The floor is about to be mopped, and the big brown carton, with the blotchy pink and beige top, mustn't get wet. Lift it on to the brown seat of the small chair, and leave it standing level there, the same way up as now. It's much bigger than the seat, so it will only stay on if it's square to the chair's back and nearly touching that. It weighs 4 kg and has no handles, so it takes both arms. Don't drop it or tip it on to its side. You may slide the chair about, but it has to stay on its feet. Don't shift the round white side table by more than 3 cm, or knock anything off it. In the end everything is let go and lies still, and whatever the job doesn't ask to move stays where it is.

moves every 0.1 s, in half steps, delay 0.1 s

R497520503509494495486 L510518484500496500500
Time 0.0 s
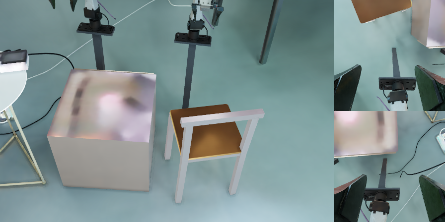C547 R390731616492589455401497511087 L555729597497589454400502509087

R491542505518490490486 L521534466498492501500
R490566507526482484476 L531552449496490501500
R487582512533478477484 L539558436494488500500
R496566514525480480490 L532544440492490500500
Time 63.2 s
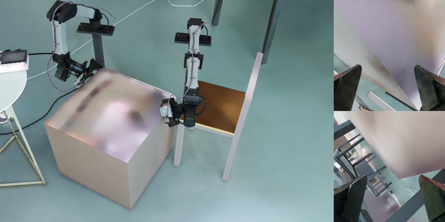C547 R419834628578562511437577514086 L510838554418555514469436571086

L515488569492488502500
L512486567490488503500
L512486567490488503500
L512486567490488503500
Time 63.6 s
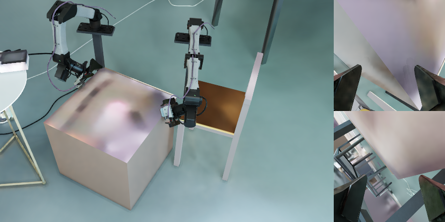C547 R419834628578562511437577514086 L510839554418555514470436571086

L512486567490488503500
L512486567490488503500
L512486567490488503500
L512486567490488503500
L512486567490488503500
L512488567492488500500
L512488567492488500500
L514488567492488500500
L514488567492488500500
L514488567492488500500
L514488567492488500500
L514488567492488500500
L514488567492488500500
L514488567492488500500
L514488567492488500500
L514488567492488500500
L514488567492488500500
L514488567492488500500
L514488567492488500500
L514488567492488500500
L514488567490488501500
L514488567490488501500
L514488567490488501500
L498500488498500501500
L498502480
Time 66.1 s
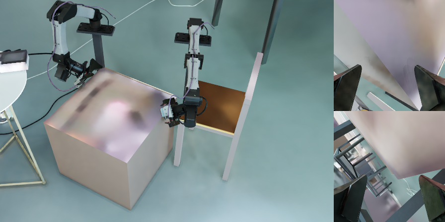C547 R419834628578561511437577514086 L510838554417554514470436571086

L499502484
L499504496
L501508516508498500500
L502514533517502501500
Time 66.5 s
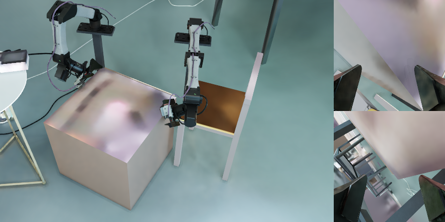C547 R419834628578561511437577514086 L510836550417555510470441575086

L501516539515498500500
L501512537512496498500
L495498525500494500500
L490496501487494500500
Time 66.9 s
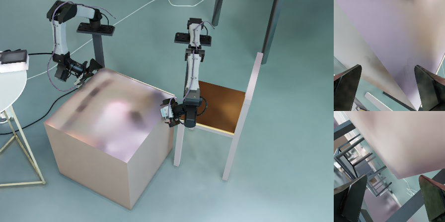C547 R419834628578561511437577514086 L510838554417554514469435570086

L485506513492492500500
L489516526500494500500
L486520531506496500500
L483516526506498500500
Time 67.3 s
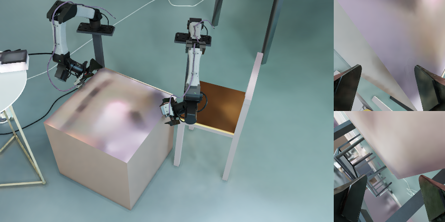C547 R419834628578561511437577514086 L509836550416555505466442574086

L483514532510500499500
L486514538512500498500
L491514538512500498500
L496516541512500498500
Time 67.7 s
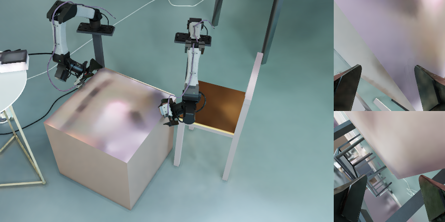C547 R419834628578561511437577514086 L508835549416555504466443575086

L498516540512500498500
L498518540512500498500
L498518542513500500500
L499518544515500500500
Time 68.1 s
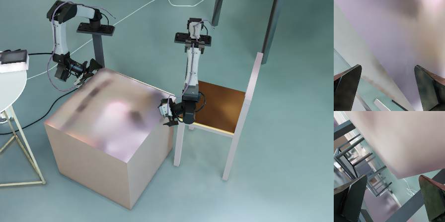C547 R419834628578561511437577514086 L507835549416555503466443575086

L501522544515500500500
L502526541515500500500
L503526537515500500500
L502520527510500499500
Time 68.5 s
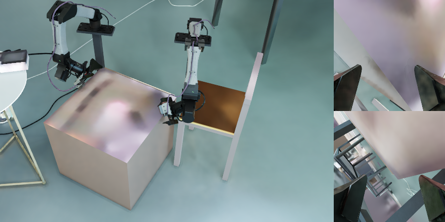C547 R419834628578561511437577514086 L507836551416555505466442574086

L501512516506500500500
L500510513
L500504506
hold
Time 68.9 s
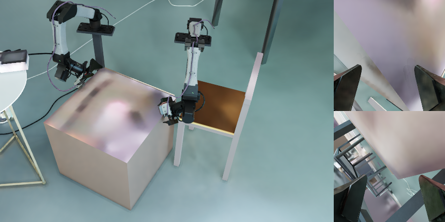C547 R419834628578561511437577515086 L507837554417555506466439572086

hold
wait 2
R507500502 L491500505
R511500503498498501500 L484498509498502501500
R521494502501502496500 L460490533510506505500
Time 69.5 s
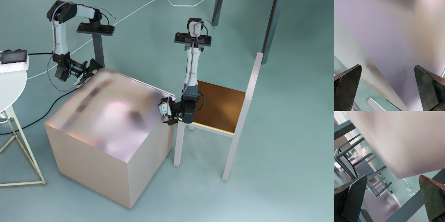C547 R419834628578561511437577514086 L507838555416554507466439571086

R532488501502504491500 L442478549519508513500
R535482500502506487500 L431470563527508519500
R535480498504510484500 L417464584539510524500
R530476495504512484500 L400458605550512527500
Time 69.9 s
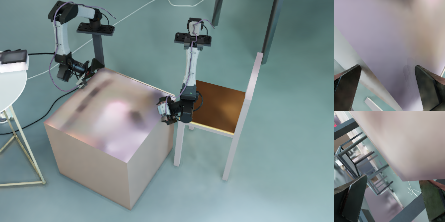C547 R422833628580559512439578515087 L506839557417555508466438571087

R534468496504516480500 L384450629562514531500
R536466502504518478500 L376446642568516532500
R540462507505520475500 L368440657577518533500
R536464510503520476500 L367440661578518531500
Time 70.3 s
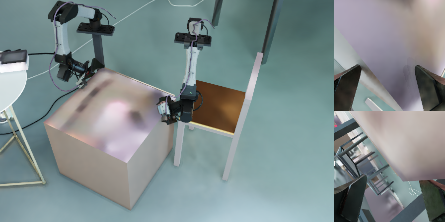C547 R422833629580559512440578516087 L506839557417555507466438571087

R533464513502520479500 L366438664580518530500
R532466515501518481500 L366438666580520530500
R530466516499516482500 L367436668580518530500
R529464514497516482500 L369436669578518531500
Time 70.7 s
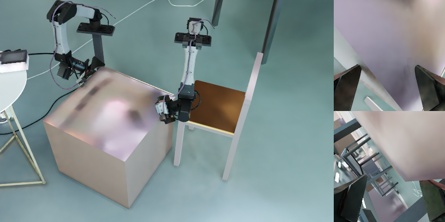C547 R422833633581557511442579520088 L504839559418556509466438571087

R527464515497514482500 L370436671579518533500
R527464515495514483500 L372436670579518533500
R527462513493514483500 L374436672577518533500
R527462513491514484500 L375434674577518533500
